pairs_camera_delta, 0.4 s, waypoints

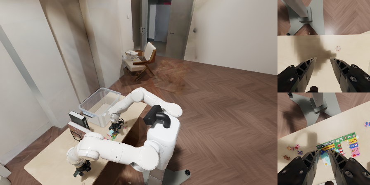R -220 387 1323, 0 80 61, -76 39 -52, 27. L -409 604 1012, 0 79 61, -47 54 -70, 39. Camera 1169, 0 -79 -61

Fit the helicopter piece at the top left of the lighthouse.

R: position x=+12 y=-21 z=+27 rotation rx=+0.5 ry=-15.9 rz=-12.1 grip=+1 | L: position x=+0 y=+0 z=+0 grip=+1
